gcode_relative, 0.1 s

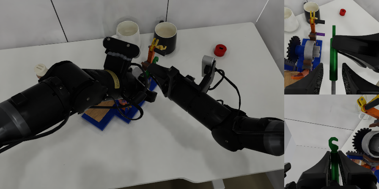R 346 -42 245, 78 62 -9, 7 -23 -97, 13. L 315 -3 239, 46 -48 -74, -58 -80 15, 33. Camera 24 15 687, 50 -4 -86, -8 -100 0

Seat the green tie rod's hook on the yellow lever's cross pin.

T1 G91 G1 X0.0 Y0.0 Z0.0 A0.0 B0.0 C0.0 S0.0
T2 G91 G1 X0.0 Y0.0 Z0.0 A-0.1 B0.0 C-0.3 S0.0
